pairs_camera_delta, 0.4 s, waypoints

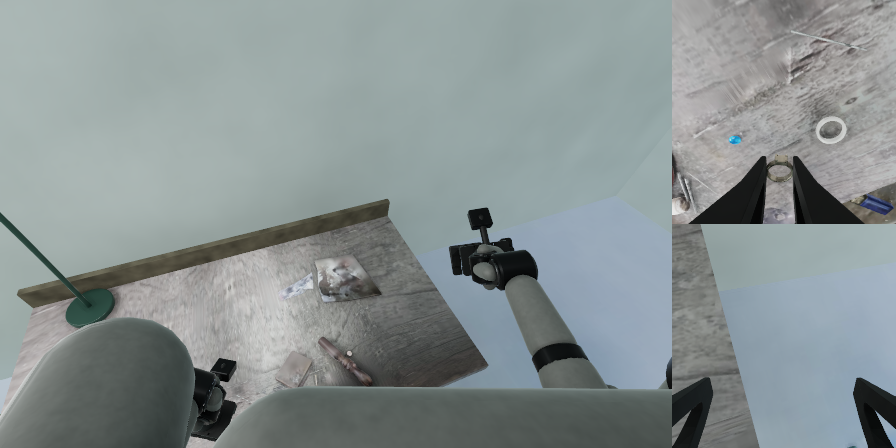R 338 73 810, 13 -2 99, 98 -16 -13, 89. L -254 433 709, 0 70 72, 98 13 -12, 16. Base. Camera 848, 1 -70 -71

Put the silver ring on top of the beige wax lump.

L: position x=+46 y=-21 z=-28 rotation rx=-0.5 ry=+3.0 rz=+3.1 grip=-6 | base forward=+0 left=+0 turn_left=+0.0
